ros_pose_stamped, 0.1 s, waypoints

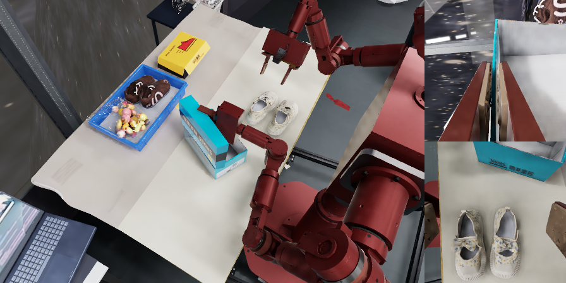R 399 -173 253, 4 55 -83, 100 -7 0, 74. L 536 75 232, 100 3 3, 3 8 -100, 3. Camera 159 593 1062, 29 -44 -85, -84 -54 -1
right_pose: {position: {x: 0.3986, y: -0.1732, z: 0.2525}, orientation: {x: -0.701, y: -0.653, z: -0.209, w: 0.197}}
right_gripper: {position: 0.0740}
left_pose: {position: {x: 0.5363, y: 0.0754, z: 0.2322}, orientation: {x: -0.480, y: 0.504, z: -0.479, w: 0.534}}
left_gripper: {position: 0.0033}

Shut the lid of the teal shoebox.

right_pose: {position: {x: 0.4002, y: -0.1732, z: 0.2548}, orientation: {x: -0.698, y: -0.656, z: -0.210, w: 0.196}}
left_pose: {position: {x: 0.5296, y: 0.0583, z: 0.2247}, orientation: {x: -0.431, y: 0.520, z: -0.459, w: 0.577}}
left_gripper: {position: 0.0000}
